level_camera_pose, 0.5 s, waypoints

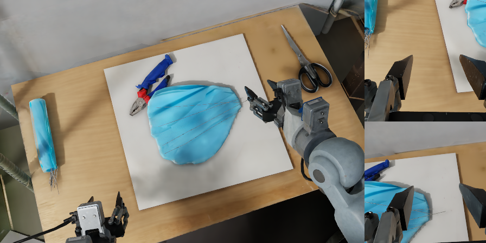R 172 1025 491, -36 51 78, 93 13 35, 57. L -161 1036 238, -3 62 78, 98 -14 15, 56. Camera 1143, 0 93 37, 100 0 0
R543756373464551578593513535057 L460759309497562578598486515056

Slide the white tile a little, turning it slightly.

R542764389464561571593517533046 L466765314502572569597482516046
